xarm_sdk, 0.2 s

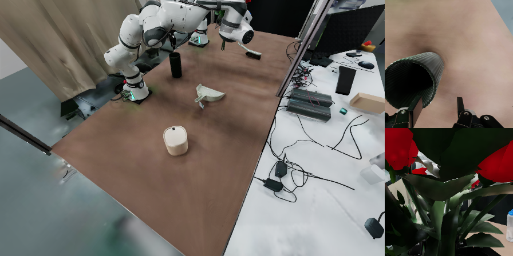R 461 14 469, -66 75 0, 75 66 0, 32. L 66 -99 238, 0 0 -100, -77 64 0, 51. Camera 887 -1142 830, -33 51 -79, 86 51 -3
right.set_servo_cartesian([460.7, 13.5, 469.0, -79.3, -89.7, 30.4])
right.set_gripper_position(306)
left.set_servo_cartesian([65.9, -99.4, 237.8, 179.9, -0.1, -129.4])
left.set_gripper_position(488)

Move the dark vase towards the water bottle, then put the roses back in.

right.set_servo_cartesian([460.8, 13.7, 468.9, -80.4, -89.8, 31.6])
right.set_gripper_position(3)
left.set_servo_cartesian([69.3, -114.9, 207.8, 180.2, 0.2, -128.7])
